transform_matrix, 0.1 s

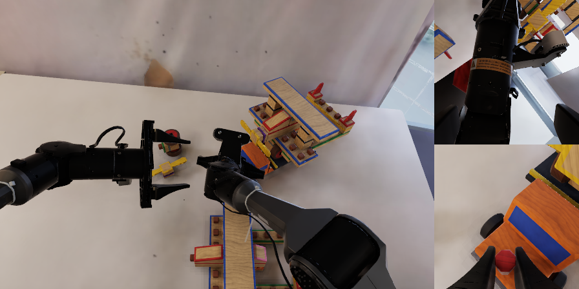R 435 -23 97, 70 -9 -71, -13 -99 0, 14. L 312 75 251, 34 -88 -34, 80 8 60, 81. Camera 2 -36 733, 60 8 -79, 13 -99 0
right matrix: 0.706 -0.125 0.697 0.435 -0.091 -0.992 -0.087 -0.023 0.702 -0.002 -0.712 0.097; gripper: 0.014
left matrix: 0.496 0.798 0.342 0.312 0.473 0.081 -0.877 0.075 -0.728 0.597 -0.337 0.251; gripper: 0.081

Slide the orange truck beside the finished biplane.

right matrix: 0.706 -0.129 0.697 0.430 -0.093 -0.992 -0.089 -0.023 0.702 -0.002 -0.712 0.098; gripper: 0.000
left matrix: 0.497 0.798 0.342 0.312 0.474 0.080 -0.877 0.075 -0.727 0.598 -0.338 0.251; gripper: 0.082
